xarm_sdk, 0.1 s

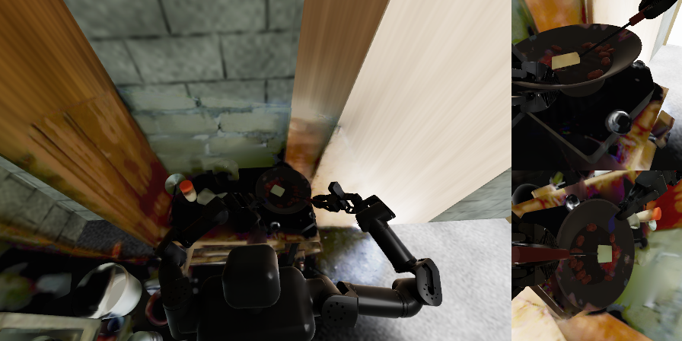R 433 -352 247, 49 56 -66, 78 -63 5, 17. L 488 -82 194, 35 -62 -70, -34 62 -71, 6. Camera -65 -17 1179, 62 -4 -78, -10 -99 -3
right.set_servo_cartesian([432.7, -352.3, 247.0, 175.6, -48.2, 54.5])
right.set_gripper_position(153)
left.set_servo_cartesian([487.9, -81.8, 194.4, -134.8, 0.2, -151.0])
left.set_gripper_position(53)

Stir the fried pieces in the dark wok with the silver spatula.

right.set_servo_cartesian([431.9, -355.6, 240.8, 175.4, -48.7, 54.2])
right.set_gripper_position(0)
left.set_servo_cartesian([488.0, -81.7, 194.4, -134.8, 0.3, -150.9])
left.set_gripper_position(0)
